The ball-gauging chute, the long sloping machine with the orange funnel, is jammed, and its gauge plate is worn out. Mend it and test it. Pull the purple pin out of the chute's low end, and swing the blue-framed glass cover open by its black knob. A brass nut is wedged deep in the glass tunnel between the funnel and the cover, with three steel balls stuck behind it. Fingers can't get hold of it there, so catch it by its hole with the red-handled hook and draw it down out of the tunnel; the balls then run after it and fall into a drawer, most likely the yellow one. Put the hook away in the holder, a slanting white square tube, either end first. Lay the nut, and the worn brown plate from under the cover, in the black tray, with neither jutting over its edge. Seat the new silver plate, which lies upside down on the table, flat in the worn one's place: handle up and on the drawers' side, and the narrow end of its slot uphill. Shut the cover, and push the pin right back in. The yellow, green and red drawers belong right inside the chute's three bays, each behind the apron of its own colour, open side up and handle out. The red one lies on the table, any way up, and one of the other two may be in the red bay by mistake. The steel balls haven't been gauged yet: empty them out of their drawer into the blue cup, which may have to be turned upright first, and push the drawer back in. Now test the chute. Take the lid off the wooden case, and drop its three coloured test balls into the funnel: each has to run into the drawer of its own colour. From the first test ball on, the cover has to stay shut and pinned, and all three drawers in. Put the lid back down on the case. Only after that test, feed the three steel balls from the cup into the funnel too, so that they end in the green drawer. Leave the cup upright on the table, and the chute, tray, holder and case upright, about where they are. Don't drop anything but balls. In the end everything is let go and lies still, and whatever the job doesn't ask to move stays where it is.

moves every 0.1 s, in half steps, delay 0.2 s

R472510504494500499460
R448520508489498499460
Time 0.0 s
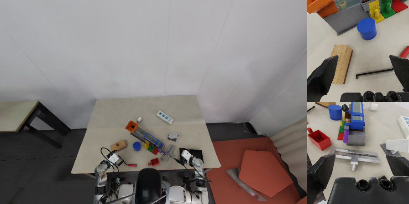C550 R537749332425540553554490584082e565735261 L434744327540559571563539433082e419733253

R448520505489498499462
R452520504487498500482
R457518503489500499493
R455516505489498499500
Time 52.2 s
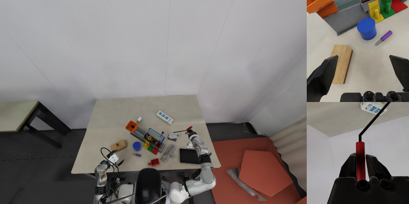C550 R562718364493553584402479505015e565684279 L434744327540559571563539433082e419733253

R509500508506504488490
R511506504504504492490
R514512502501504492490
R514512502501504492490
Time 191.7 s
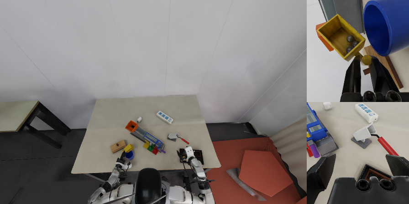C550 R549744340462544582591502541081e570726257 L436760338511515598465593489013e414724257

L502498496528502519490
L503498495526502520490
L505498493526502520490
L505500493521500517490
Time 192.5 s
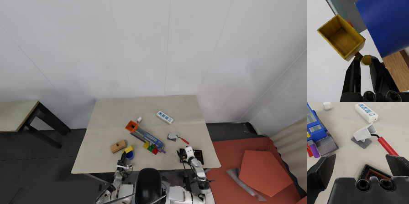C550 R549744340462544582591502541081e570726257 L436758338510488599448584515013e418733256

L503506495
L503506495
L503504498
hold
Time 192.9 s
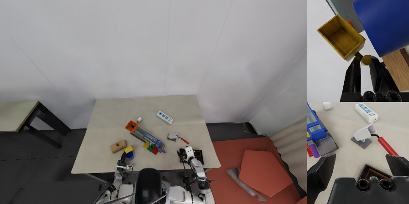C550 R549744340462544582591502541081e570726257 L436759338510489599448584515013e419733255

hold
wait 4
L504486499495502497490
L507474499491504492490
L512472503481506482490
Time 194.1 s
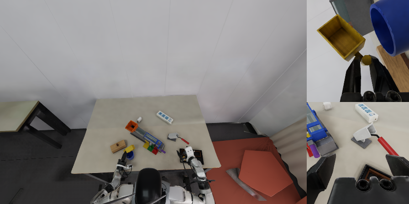C550 R549744340462544582591502541081e570726257 L439755338515503599459591503013e415726256

L526494507464502470490
L526498507462502471490
L526500507462500471490
L529500508462500471490
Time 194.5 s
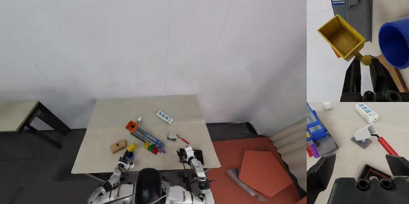C550 R549744340462544582591502541081e570726257 L444755338519522596475595483013e413721259

L529502508461498472490
L531504507459498474490
L529508505459498474490
L525512503459496474490
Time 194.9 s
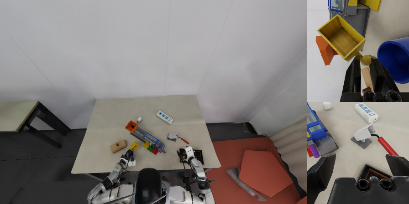C550 R549744340462544582591502541081e570726257 L450756339524540588490591461013e412721263

L525516503456494473490
L524520501455492475490
L524522501455492475490
L524524499456492476490
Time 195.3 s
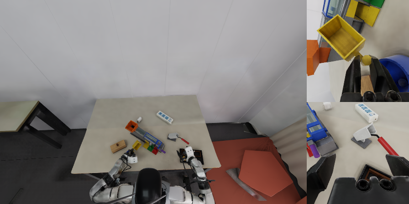C550 R549744340462544582591502541081e570726257 L456757340531556577504580440013e413723269

L523524500456490476490
L524524499456490476490
L523524500456488476490
L524524499457488475490
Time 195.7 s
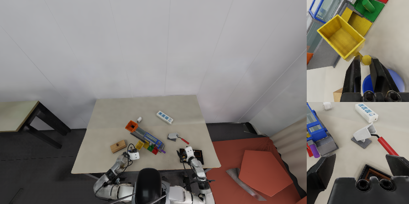C550 R549744340462544582591502541081e570726257 L462760339537569563516561423013e416727276

L524524499457488475490
L526524500457488475490
L523522500461488477490
L516514500472490484490
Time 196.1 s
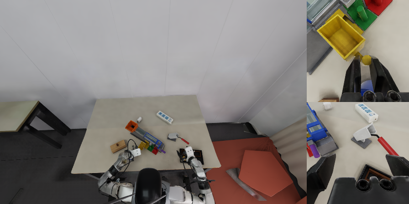C550 R549744340462544582591502541081e570726257 L467764339545576547528538412013e419730282

L513510500476492486490
L512506503482492486490
L514508502480492485490
L512506503482492486490
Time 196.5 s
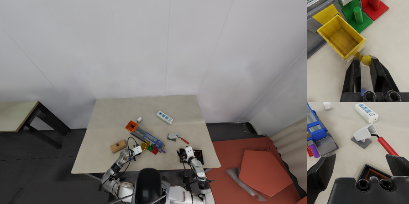C550 R549744340462544582591502541081e570726257 L470767338549579537536520409013e422733285

L514504504485494487490
L512504503485494487490
L511500504487494490490
L508496504492496493490
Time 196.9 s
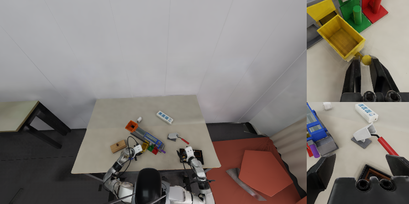C550 R549744340462544582591502541081e570726257 L472769338553579531540509409013e424734287

L505492503
L504492505
L504492505
L504492505
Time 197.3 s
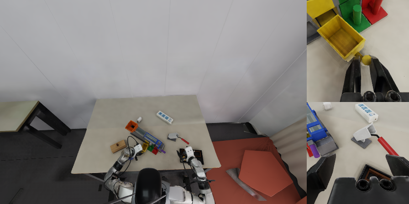C550 R549744340462544582591502541081e570726257 L473770338554579529542505409013e425735287

L502494503
L502494503
L501496504
L500496503
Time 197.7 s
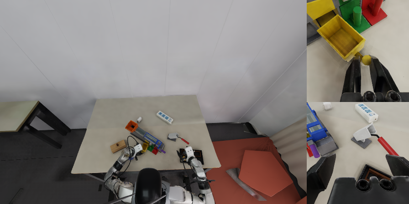C550 R549744340462544582591502541081e570726257 L473769338554579529542504409013e425735288

hold
hold
hold
hold
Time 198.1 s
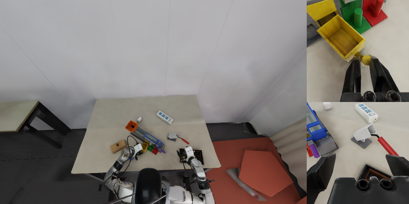C550 R549744340462544582591502541081e570726257 L473769338555579529542504410013e425735288

L505500503
L509500508500500497490
L509502508
L505506506
L503506508
L502508506
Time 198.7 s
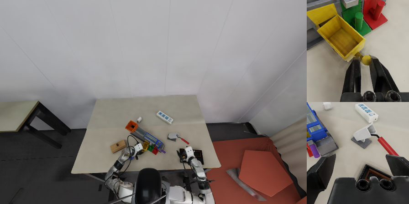C550 R549744340462544582591502541081e570726257 L475769339556577529542504410013e426735289

L502512503
L504508505
L508506507
L508504504
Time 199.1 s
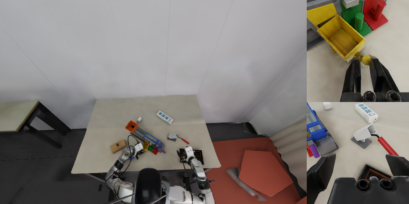C550 R549744340462544582591502541081e570726257 L476769340557577529542503409013e426735289

L512502499
L510502497
L509502498501504502490
L507502502500510500490
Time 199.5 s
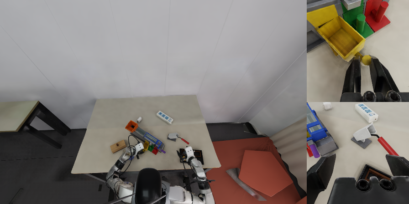C550 R549744340462544582591502541081e570726257 L476770341556578530543504410013e427736290

L506502508502516499490
L503502508502514499490
L503502508502514499490
L502500509502516499490
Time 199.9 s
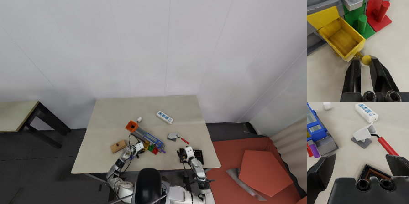C550 R549744340462544582591502541081e570726257 L476770342557577528539505408013e427735291

L501502512502518499490
L500502513503518498490
L503504513502514499490
L504504515502512499490
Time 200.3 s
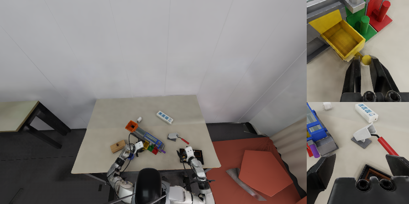C550 R549744340462544582591502541081e570726257 L475770344560577524531505405013e428734294

L504502515503512500490
L503502510503510500490
L506502511
L508502514
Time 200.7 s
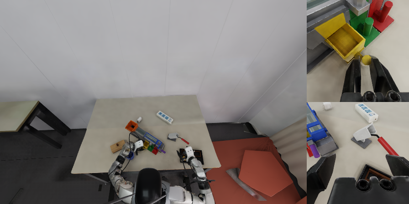C550 R549744340462544582591502541081e570726257 L476770346562576521525506404013e430733296

L510502513
L509502511
L509502511
L509500511498500501490
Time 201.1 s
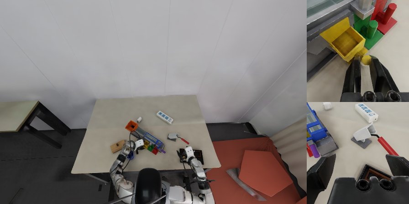C550 R549744340462544582591502541081e570726257 L477770349562576521525507403013e432733298

L510500513
L510502513
L510502513
L510502513
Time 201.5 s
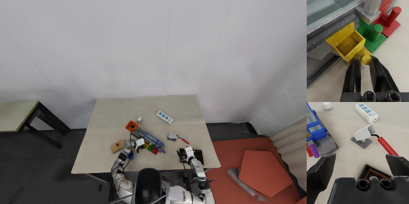C550 R549744340462544582591502541081e570726257 L478770351562576521526506403013e434732300

L510502513
L509502511
L509502511
L510500513
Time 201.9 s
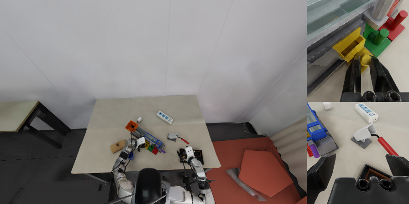C550 R549744340462544582591502541081e570726257 L480770353562576521526506404013e436732302

L510502513
L506502508
L504502502
L506502501
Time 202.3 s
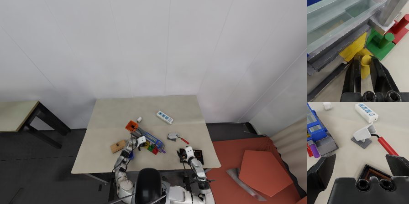C550 R549744340462544582591502541081e570726257 L481770354562576520525505403013e438731303

L506502501
L504502502
L500500500
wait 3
L500500500500500500514
L500500500500500500514
L500500500500500500511
hold
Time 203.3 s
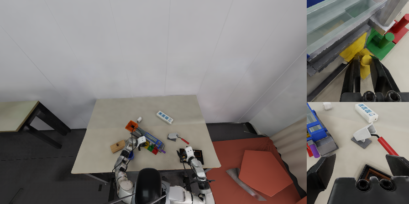C550 R549744340462544582591502541081e570726257 L481770355562576520525506403024e438731304

hold
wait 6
L488486497
L475472494
L457452491499492498500
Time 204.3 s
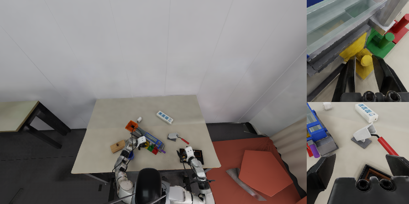C550 R549744340462544582591502541081e570726257 L480770355562576521525506403025e437730303

L449442490499484496500
L436430489501472494505
L431422490502464493505
L427424491502458493500
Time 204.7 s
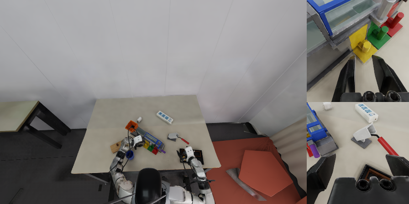C550 R549744340462544582591502541081e570726257 L470761353560576525533506406027e430728299

L425430492502458493500
L424444494502458493500
L421452496505456493500
L445468498503468495500
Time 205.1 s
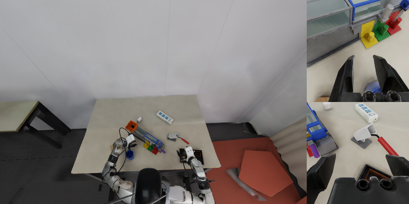C550 R549744340462544582591502541081e570726257 L457750352554575540554506416029e422724292

L442474497505468496500
L431480496505464496500
L411488494505456496500
L409490495506454495500
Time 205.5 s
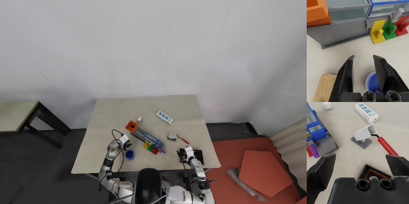C550 R549744340462544582591502541081e570726257 L447747350546573550570505429029e418724286

L409502495506454495500
L412508495505456496500
L436506497503468498500
L445512498503474498500
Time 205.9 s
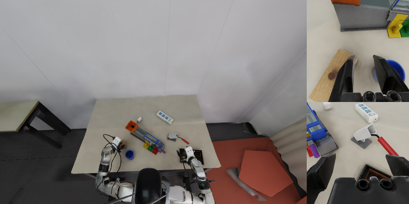C550 R549744340462544582591502541081e570726257 L433748349534571562586504449029e416725279

L448518495502476499500
L448522495502476499500
L453516496503478500500
L462514497501482502500
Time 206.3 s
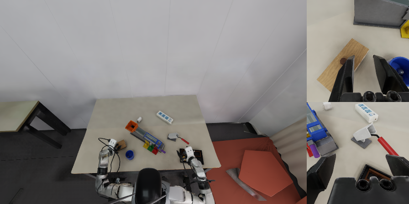C550 R549744340462544582591502541081e570726257 L426751349527570566592502460029e416728276

L466512496500486503500
L469512496500488503500
L471514495500488503500
L473514495500490503500
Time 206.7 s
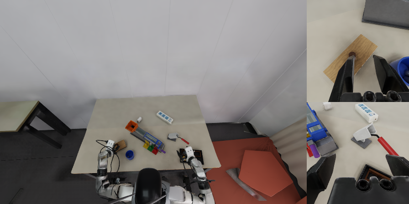C550 R549744340462544582591502541081e570726257 L422753349522569569594502467029e416730275

L473512495500490503500
L473514495498490501500
L478510494498492501500
L482508494498494501500
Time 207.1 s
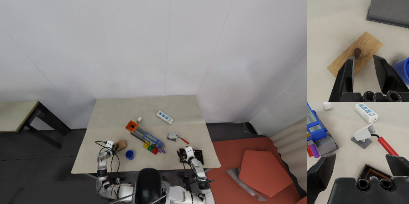C550 R549744340462544582591502541081e570726257 L419754349520569570596502471029e417730274

L485504494
L488504494
L488504494
L488504494
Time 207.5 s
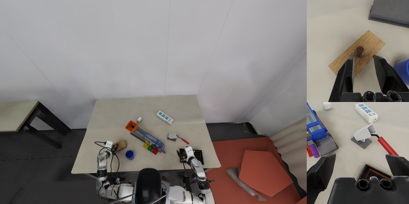C550 R549744340462544582591502541081e570726257 L419755349519569570596502472029e417731274

L490502497
L494502499
hold
hold
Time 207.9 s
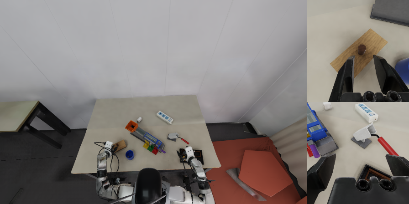C550 R549744340462544582591502541081e570726257 L417755348518569570596502473029e417731274

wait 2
L502508509
L502516516501498502500
L504522522
L505518513
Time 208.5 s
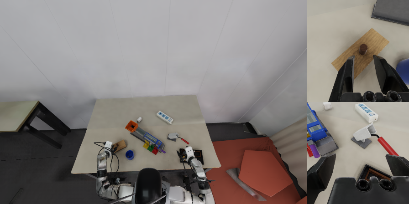C550 R549744340462544582591502541081e570726257 L417756350517569571597503474029e417731274

L504514512
L506512511
L507514515
L507514515
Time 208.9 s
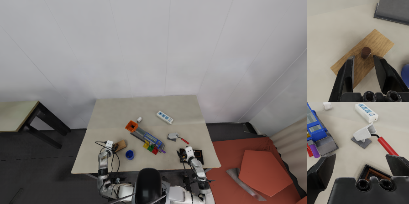C550 R549744340462544582591502541081e570726257 L417758352516569571597504475029e418732276

L506510511
L506510508
L508508507
L508506507
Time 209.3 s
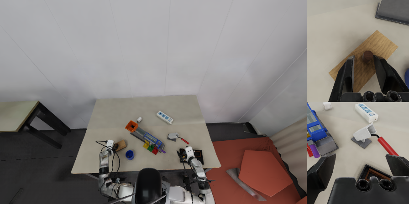C550 R549744340462544582591502541081e570726257 L417760354516569571597504475029e419733278

L507504505
L505502503
L507500502
L507500502
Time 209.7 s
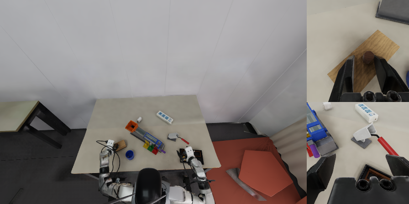C550 R549744340462544582591502541081e570726257 L417761354516569570597504475029e419733278

L507500502
L507500502
L504498502
L504498502
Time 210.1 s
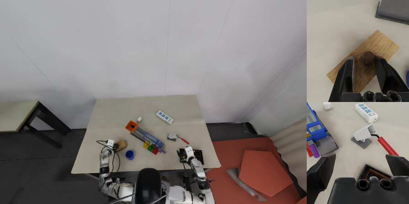C550 R549744340462544582591502541081e570726257 L418761354516569570597503475029e419733279

hold
L500500500500498500470
L500500500500498500470
L499500498499498498483
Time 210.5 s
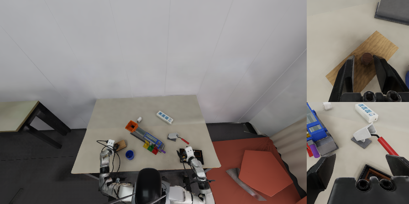C550 R549744340462544582591502541081e570726257 L418761355516569571597504474017e419733279

L499500498499498498487
L499500498499500498487
L497500500500500500487
hold
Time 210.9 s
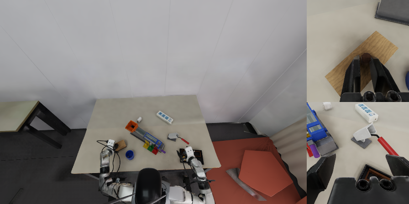C550 R549744340462544582591502541081e570726257 L418761355516569571597504475014e419733279

hold
hold
hold
L499488498
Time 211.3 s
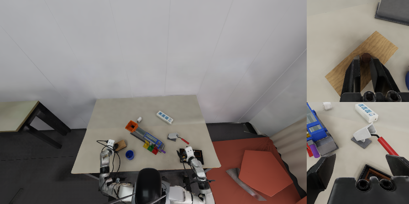C550 R549744340462544582591502541081e570726257 L418761355516569571597503475014e419733279

L500476500
L500452500
L502434503
L504434502
L508446501
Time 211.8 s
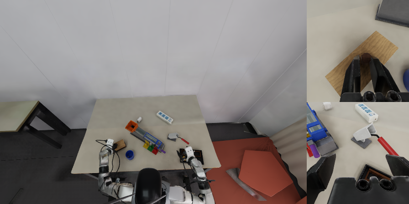C550 R549744340462544582591502541081e570726257 L417755355514570570597505476014e418730279

L507468499
L506484501
L504494502
L502494503
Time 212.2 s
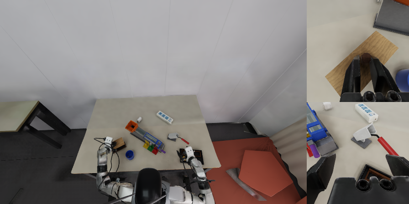C550 R549744340462544582591502541081e570726257 L417749354515570570597504476014e417727280

L502494503
L502494503
L501496502
hold
hold
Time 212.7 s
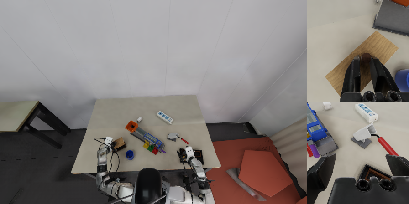C550 R549744340462544582591502541081e570726257 L418748355515569570597504475014e417727281

hold
hold
L474492513502486499490
L446486525504472499490
L449490520503474500490
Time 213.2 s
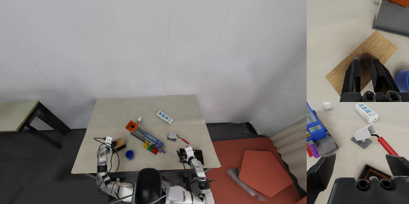C550 R549744340462544582591502541081e570726257 L417748355515569571597503476014e417726281

L438506515498468501490
L431512516498464501490
L440512514500468500490
L441528509497468500490
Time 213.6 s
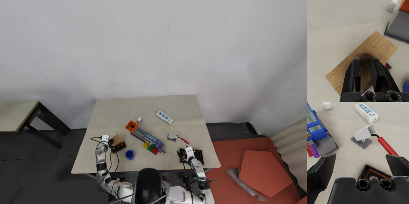C550 R549744340462544582591502541081e570726257 L407745360502567575600503494014e418726285

L438536508496468501490
L445534508496470501490
L456540502494476502490
L470544501494482502490
